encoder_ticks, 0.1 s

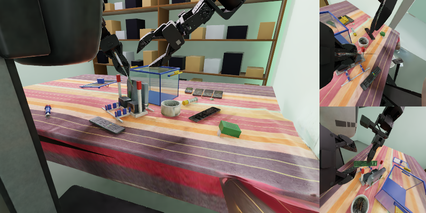R joints 67 -88 -56 -127 -117 55 15, 244 -157 251, -5 80 -60, 37 -54 -75, 63. L joints 62 155 44 -129 29 10 -15, 267 -65 183, -10 -53 -84, -45 78 -44, 1. Camera -361 -415 321, 88 28 -38, 31 -95 0
2808,1043,1406,601,714,2671,2217,63,2755,3811,2548,579,2373,2159,1876,1

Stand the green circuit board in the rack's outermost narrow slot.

2808,1043,1406,601,714,2671,2217,64,2789,3831,2510,601,2526,2205,1889,0
